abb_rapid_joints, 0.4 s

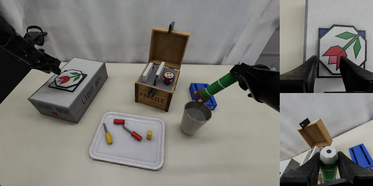R joints 8 43 -26 -41 4 70, 282 -267 290, 96 12 -27, -3 -87 -49, 28. L joints 10 108 -83 -17 50 30, 443 323 160, 36 -14 -92, -22 -97 6, 38. Camera 20 -22 492, 68 0 -73, 2 -100 1
T_ROB_R: MoveAbsJ [8.1,42.5,-26.3,-40.6,4.3,70.2], vmax, fine, tool0;
T_ROB_R: g_MoveTo 27.7;
T_ROB_L: MoveAbsJ [9.9,107.5,-82.7,-16.9,50.3,30.1], vmax, fine, tool0;
T_ROB_L: g_MoveTo 37.6;

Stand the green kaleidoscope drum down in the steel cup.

T_ROB_R: MoveAbsJ [-0.3,39.8,-18.6,-63.0,-19.8,59.7], vmax, fine, tool0;
T_ROB_R: g_MoveTo 0.0;
T_ROB_L: MoveAbsJ [15.2,105.3,-79.8,-25.4,48.4,41.2], vmax, fine, tool0;
T_ROB_L: g_MoveTo 36.9;
